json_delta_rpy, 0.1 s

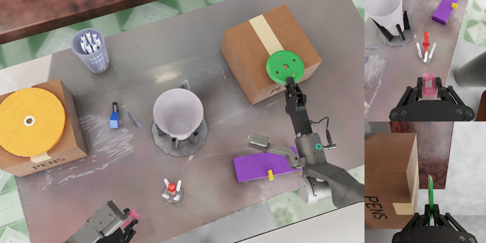R 377 -307 155, 99 -13 0, 0 1 100, 6. L 188 142 212, 25 -66 -71, -94 -35 -1, 21. Camera 117 51 1045, 27 -9 -96, -32 -95 0

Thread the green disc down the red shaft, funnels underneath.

{"right": {"position": {"x": -5.9, "y": 13.3, "z": 0.6}, "rotation": {"roll": 0.1, "pitch": -0.2, "yaw": 3.9}, "grip": 0.00}, "left": {"grip": 0.00}}
